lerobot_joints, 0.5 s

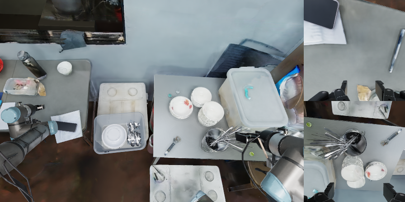R joints 45 -126 111 -96 -70 -42, 381 -462 422, 48 2 -88, -2 100 1, 88. L joints 98 -48 103 -177 -90 -2, 711 644 8, 54 9 -84, -19 98 -2, 55. Camera 173 8 1143, 45 -9 -89, -5 -100 8
{"right_j1.pos": 45.1, "right_j2.pos": -125.5, "right_j3.pos": 111.3, "right_j4.pos": -95.9, "right_j5.pos": -69.6, "right_j6.pos": -42.3, "right_grip.pos": 100, "left_j1.pos": 98.4, "left_j2.pos": -48.1, "left_j3.pos": 102.7, "left_j4.pos": -177.4, "left_j5.pos": -89.6, "left_j6.pos": -2.2, "left_grip.pos": 62}

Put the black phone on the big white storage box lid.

{"right_j1.pos": 45.1, "right_j2.pos": -125.5, "right_j3.pos": 111.3, "right_j4.pos": -95.9, "right_j5.pos": -69.6, "right_j6.pos": -42.3, "right_grip.pos": 100, "left_j1.pos": 100.1, "left_j2.pos": -49.1, "left_j3.pos": 101.9, "left_j4.pos": -175.8, "left_j5.pos": -90.7, "left_j6.pos": -0.5, "left_grip.pos": 62}
